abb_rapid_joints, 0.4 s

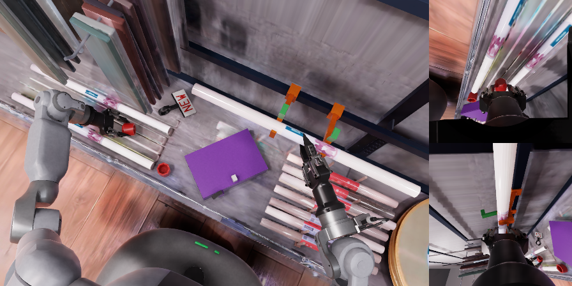R joints -61 52 22 117 138 -18 21, 526 -95 420, 74 66 -9, -12 0 -99, 28. L joints 51 -56 -52 -59 -152 9 -83, 427 451 55, 29 -50 -82, 88 47 2, 45. Camera 181 -19 1291, 26 13 -96, 45 -89 0
T_ROB_R: MoveAbsJ [-61.0,52.5,22.4,117.0,137.7,-18.4,21.4], vmax, fine, tool0;
T_ROB_R: g_MoveTo 28.4;
T_ROB_L: MoveAbsJ [51.4,-56.1,-51.7,-58.6,-152.2,9.5,-83.2], vmax, fine, tool0;
T_ROB_L: g_MoveTo 44.7;

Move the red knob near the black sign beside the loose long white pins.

T_ROB_R: g_MoveTo 16.2;
T_ROB_L: MoveAbsJ [49.8,-56.4,-49.9,-52.2,-151.7,12.5,-80.3], vmax, fine, tool0;
T_ROB_L: g_MoveTo 30.8;
